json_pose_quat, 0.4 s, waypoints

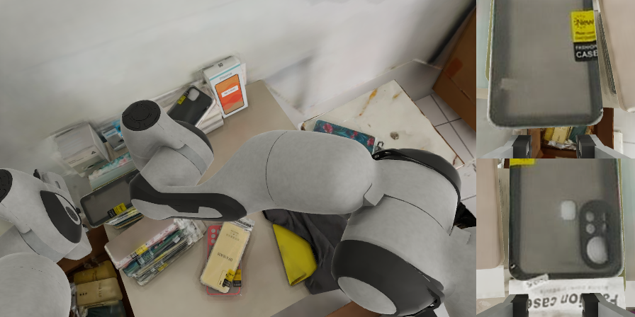R 609 132 120, -1 9 -100, 100 10 0, 36. L 589 341 121, 1 -10 -100, -100 -7 0, 35. Camera 250 89 962, 35 -17 -92, -43 -90 0
{"right": {"position": [0.609, 0.132, 0.120], "rotation": [0.035, -0.672, -0.739, -0.029], "gripper": 0.036}, "left": {"position": [0.589, 0.341, 0.121], "rotation": [0.033, 0.732, -0.679, 0.036], "gripper": 0.035}}

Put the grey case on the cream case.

{"right": {"position": [0.610, 0.135, 0.121], "rotation": [0.035, -0.672, -0.739, -0.028]}, "left": {"position": [0.594, 0.341, 0.121], "rotation": [0.031, 0.736, -0.676, 0.033], "gripper": 0.037}}
